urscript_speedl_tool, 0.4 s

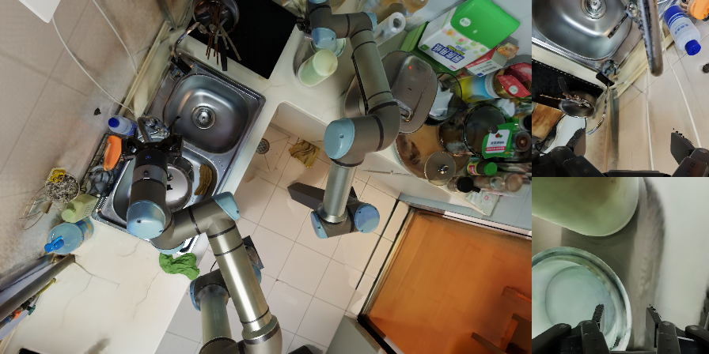R 449 1308 503, 25 97 -7, -93 26 27, 46. L -132 906 69, -5 72 69, -100 1 -8, 87. Camera 1555, 19 98 -7, 98 -19 0

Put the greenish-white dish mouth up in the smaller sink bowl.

speedl(in_tool([-0.003, -0.001, 0.016, 0.00, 0.00, 0.00]), a=5) # right
rq_move(120) # right
speedl(in_tool([0.000, 0.000, 0.000, 0.00, 0.00, 0.00]), a=5) # left
rq_move(0) # left
